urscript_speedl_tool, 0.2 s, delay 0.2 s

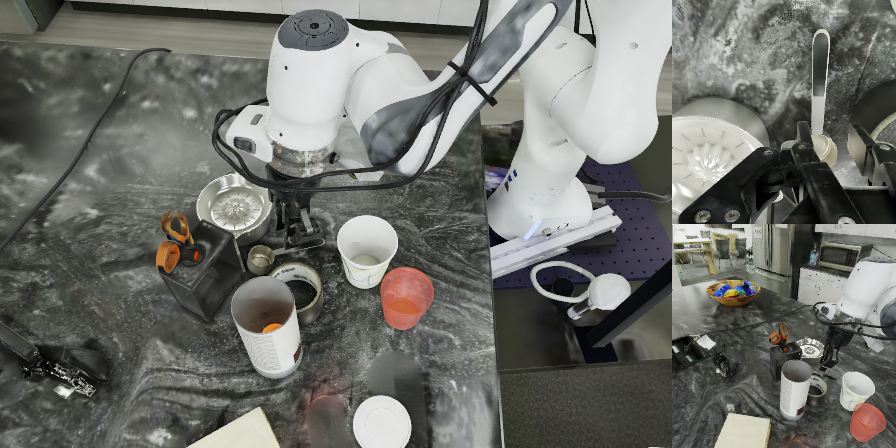R -75 649 415, -15 99 -7, 43 0 -90, 32. Camera 722, 0 83 55, 100 0 0

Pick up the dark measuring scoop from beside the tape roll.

speedl(in_tool([0.006, 0.001, 0.033, 0.00, 0.00, 0.00]), a=5)
rq_move(161)
